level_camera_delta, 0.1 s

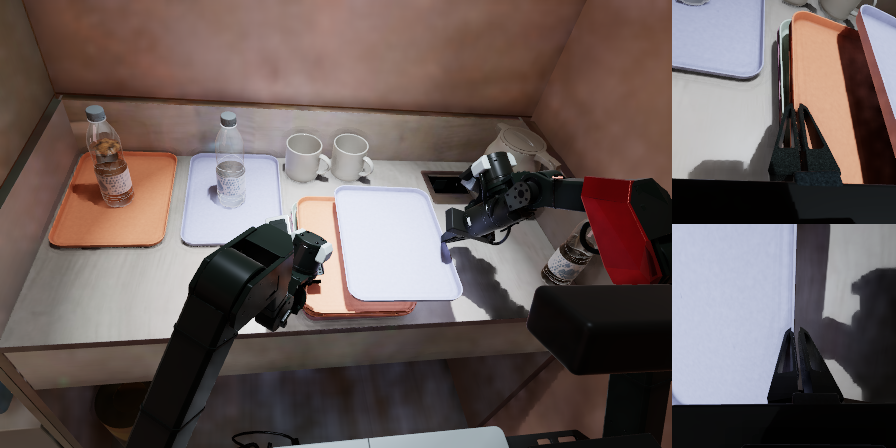R 318 614 598, -32 89 33, 95 31 9, 2. L 20 656 562, 4 48 88, 95 -29 12, 2. Camera 719, 10 71 70, 99 -14 0

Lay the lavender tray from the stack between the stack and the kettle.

R523501512500499500498 L500500500500500500498
